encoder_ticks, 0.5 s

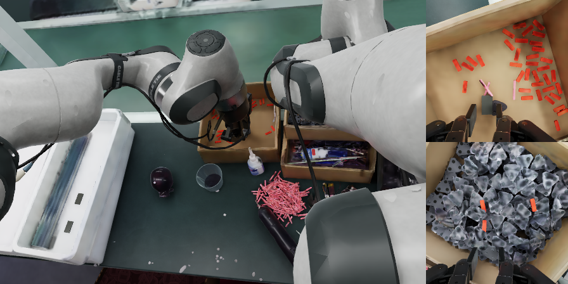R joints 3 23 4 -114 -2 137 -21, 606 -237 120, 1 0 -100, 47 -88 0, 31. L joints -1 49 -29 -93 32 136 -117, 622 1 27, 4 -1 -100, 95 -30 4, 30. Camera 153 -195 866, 45 28 -85, 13 -96 -25
2081,2307,2091,752,2025,3604,1808,31,2034,2602,1717,985,2409,3594,713,30

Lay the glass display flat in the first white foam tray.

2081,2310,2091,754,2025,3603,1808,32,2035,2595,1720,967,2411,3617,707,30
